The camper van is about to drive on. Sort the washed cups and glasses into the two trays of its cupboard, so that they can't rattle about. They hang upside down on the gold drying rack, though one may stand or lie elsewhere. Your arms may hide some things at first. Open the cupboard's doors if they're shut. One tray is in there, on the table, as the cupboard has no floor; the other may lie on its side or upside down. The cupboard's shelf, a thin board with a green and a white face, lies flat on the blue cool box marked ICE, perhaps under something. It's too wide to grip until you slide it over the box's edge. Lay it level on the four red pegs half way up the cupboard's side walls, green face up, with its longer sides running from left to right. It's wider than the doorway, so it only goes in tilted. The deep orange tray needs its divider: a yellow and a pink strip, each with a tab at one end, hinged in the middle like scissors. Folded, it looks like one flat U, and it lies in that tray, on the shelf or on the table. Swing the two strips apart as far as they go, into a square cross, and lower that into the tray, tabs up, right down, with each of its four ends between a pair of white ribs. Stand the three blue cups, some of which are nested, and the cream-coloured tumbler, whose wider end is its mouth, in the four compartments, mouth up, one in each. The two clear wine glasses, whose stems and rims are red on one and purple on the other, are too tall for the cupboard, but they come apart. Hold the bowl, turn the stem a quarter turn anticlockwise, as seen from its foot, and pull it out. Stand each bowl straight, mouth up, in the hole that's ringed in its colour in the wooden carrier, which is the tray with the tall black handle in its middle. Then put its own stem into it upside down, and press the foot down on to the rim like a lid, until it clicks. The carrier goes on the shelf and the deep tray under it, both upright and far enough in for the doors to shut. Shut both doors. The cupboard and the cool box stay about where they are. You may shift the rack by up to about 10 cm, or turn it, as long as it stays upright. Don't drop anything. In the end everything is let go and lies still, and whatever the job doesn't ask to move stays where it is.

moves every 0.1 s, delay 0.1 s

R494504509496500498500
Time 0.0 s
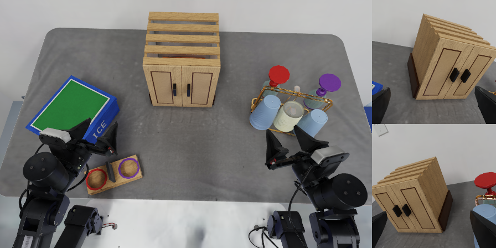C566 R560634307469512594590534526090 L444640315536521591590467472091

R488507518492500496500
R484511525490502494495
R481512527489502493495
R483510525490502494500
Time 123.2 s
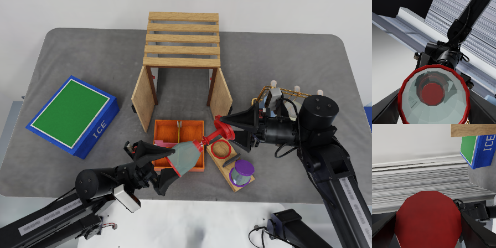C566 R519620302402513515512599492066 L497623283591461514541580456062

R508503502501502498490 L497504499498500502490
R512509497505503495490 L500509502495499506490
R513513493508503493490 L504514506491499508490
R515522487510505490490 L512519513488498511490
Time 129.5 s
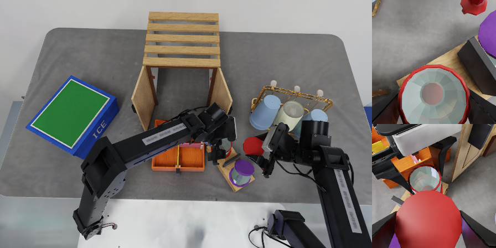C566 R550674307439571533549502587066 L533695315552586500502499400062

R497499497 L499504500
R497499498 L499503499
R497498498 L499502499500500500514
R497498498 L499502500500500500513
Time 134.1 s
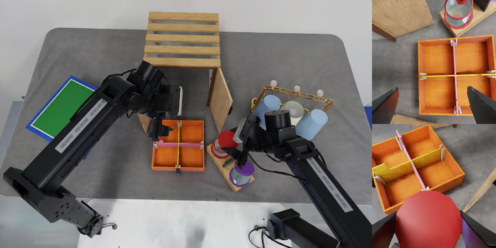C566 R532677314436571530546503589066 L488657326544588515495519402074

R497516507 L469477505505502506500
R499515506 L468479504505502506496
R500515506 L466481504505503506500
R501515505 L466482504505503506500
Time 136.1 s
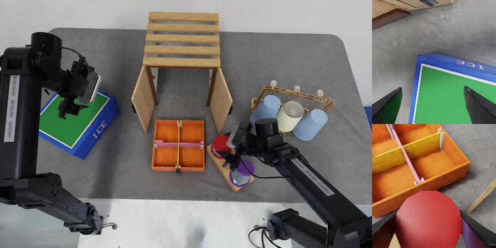C566 R530691316435569532546502589066 L424652341515596525470528409066

R503505501 L476512504497502506500
R503504501499502498514 L477512503497502506500
R502504501499501499513 L472513504497503507500
R502503501499501499509 L463516506497502508500
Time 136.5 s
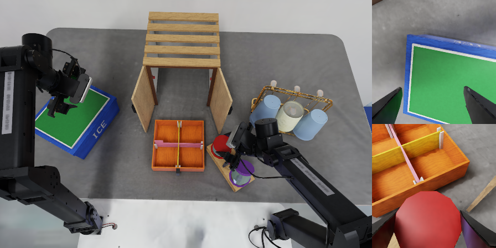C566 R531693316437571532547503588076 L414656344508597523466524409066

R500498501 L477511503497502506500
R500497501 L477510503497502506500
R500498501 L471512504496502507500
L462516505495502509500
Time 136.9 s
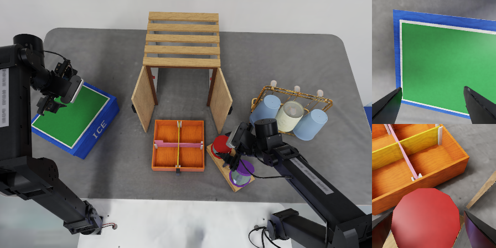C566 R531692316437571532548503588077 L404661346502598521462520409066

L476511503496502506500
R499495500 L477509503497502506500
R500491499501500500500 L471511504496502507500
R500489499 L461515505495502509500
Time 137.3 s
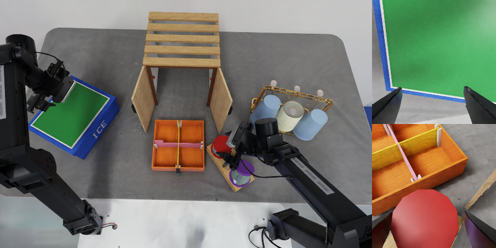C566 R531691316437571532548502588077 L395664348495598519459515410066

R500494498 L475511502496502506500
R501494498500500499495 L476509502496502506500
R501491498501500499495 L473510503496502507500
R501489499 L468513502495502507500
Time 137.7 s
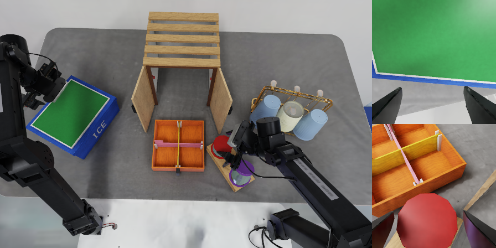C566 R531688316437570533548501588074 L385667351488598516456509411066

R501494499 L480509500496502505500
R501498499500500499481 L484507500496501504500
R501499500500500499481 L484507501496501504500
R501498500501500499490 L482509499496501504500
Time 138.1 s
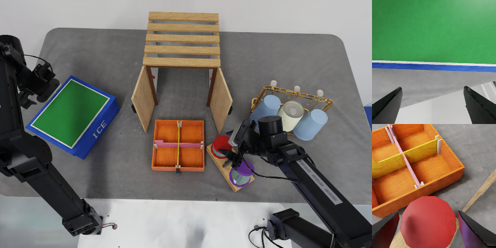C566 R531685315437570534548501588060 L377670352482597514454505411066

R501498500 L486507498496501503500
R501501500501499499472 L493504499497500502500
R500504500500499499472 L497504498
R500505500500500499468 L499504497
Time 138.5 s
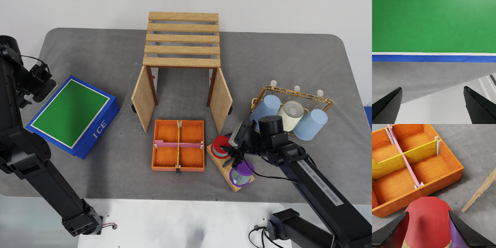C566 R531685315437570534548501588029 L372671353479597513453502412066

R500505500501500499481 L499504496
R500505501501500499490 L499504497
R500505502 L499504497
R500506501 L500503497
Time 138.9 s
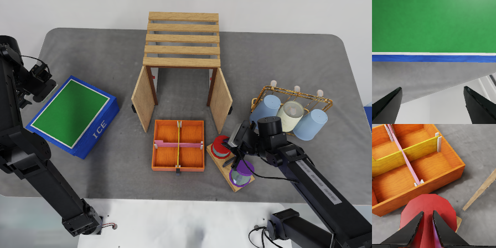C566 R531687315438571534548501588008 L372672353479597512453501412066

R500506501 L501501498
R500505501
R500505501
R501505500
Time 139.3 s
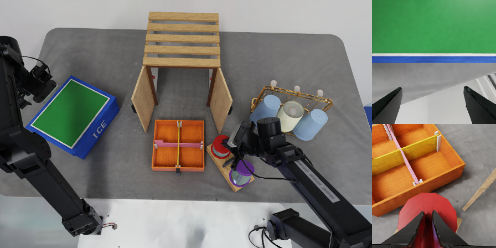C566 R531688316438570534548500588008 L372672353479597511453500412066

R501505499
R502505499
R502505499
R502505499
R502505499
R502504499
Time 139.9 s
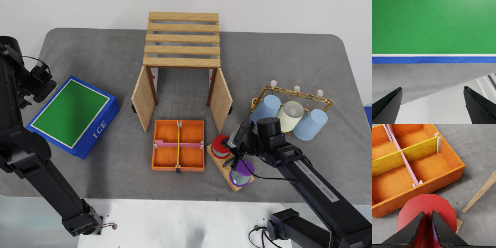C566 R531688316437569534548500588008 L372672353479597511453500412066

R502504499
R502504499
R502504499
R502503499
R502503499
R502503499
R501502500
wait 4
R500494500501500500500
R499488500
R491484500505498499500
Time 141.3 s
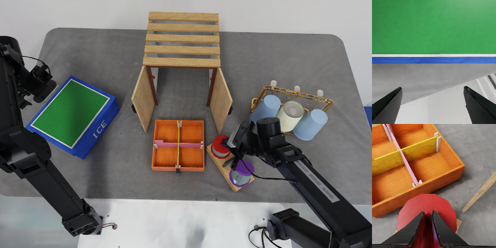C566 R531688316438571534548499588008 L372672353479597511453500412066

R483479500508495500500
R471478502514491502500
R463478504518489503500
R457479506521488503500
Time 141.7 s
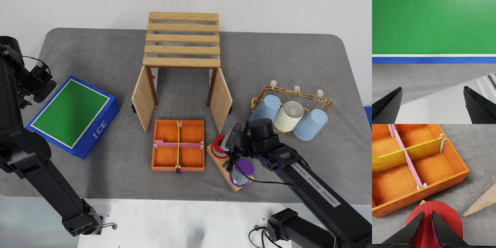C566 R525686315442572538541486590008 L372672353479597511453500412066

R455480507522488503500
R454480509523488503506
R453479510522488504506
R466480508516491505500
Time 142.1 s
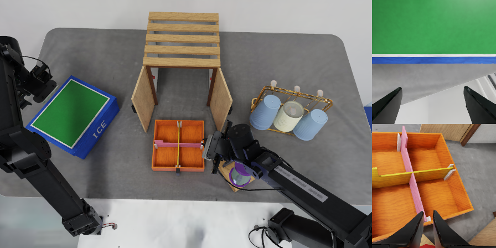C566 R511686317440566546528463589013 L372672353479597511453500412066

R465479507516492505505
R458479508518490505500
R463480506515491506500
R463478507515491506500
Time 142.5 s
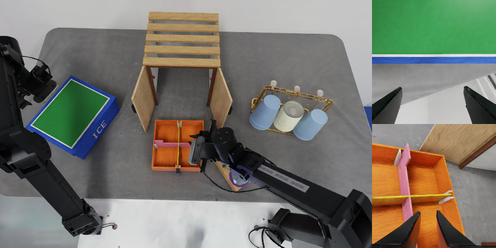C566 R501685319438559552519448583017 L372672353479597511453500412066

R457479507517490505500
R463480504515491505500
R463479504516491505507
R457478505518491505507
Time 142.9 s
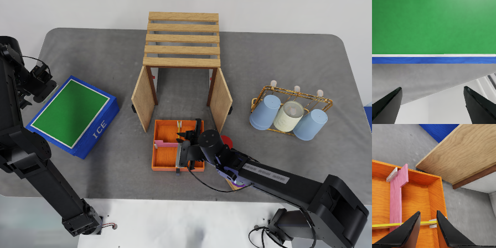C566 R491685322436552556511434574020 L372672353479597511453500412066

R461479502515491506500
R462478501515491506500
R457478502517491506500
R462479500515492506500
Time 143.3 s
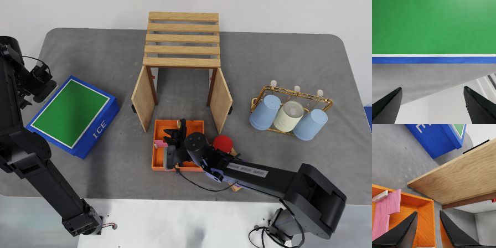C566 R480684324433545560505423564024 L372672353479597511453500412066

R462478499515492506505
R459479500517492505505
R463479498515491505500
R463478497516491506500
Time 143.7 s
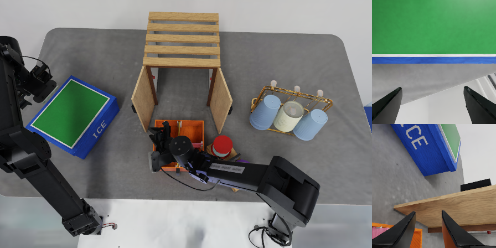C566 R466683325429534562499412547028 L372672353479597511453500412066

R458478497518491506500
R464479495515492506500
R465480495515492506500
R464481497517492506500
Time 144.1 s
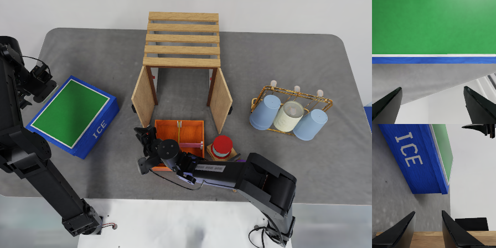C566 R455681326426523563497405531028 L372672353479597511453500412066

R468483494515492506500
R472485494513492505500
R475486495512493505500
R477485494511493506500
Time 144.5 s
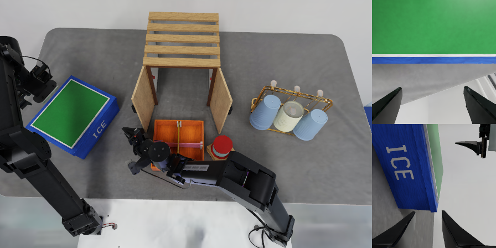C566 R447682326423515562495402517028 L372672353479597511453500412066

R480484493509493506500
R484484494507494506500
R486485494506494506500
R486486494506494505500
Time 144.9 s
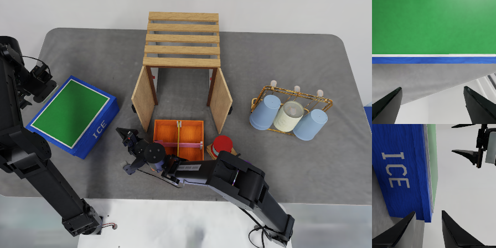C566 R442682326422509562495400507028 L372672353479597511453500412066

R485486493506494505500
R485486493506494506500
R486487493506494506500
R489486494505494505500
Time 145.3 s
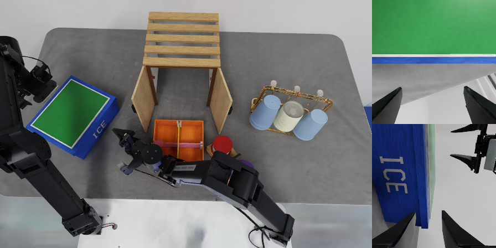C566 R439682326421506561494400502028 L372672353479597511453500412066

R492485494503494505500
R493485493502494506500
R493486493502494506500
R493485494502495506500
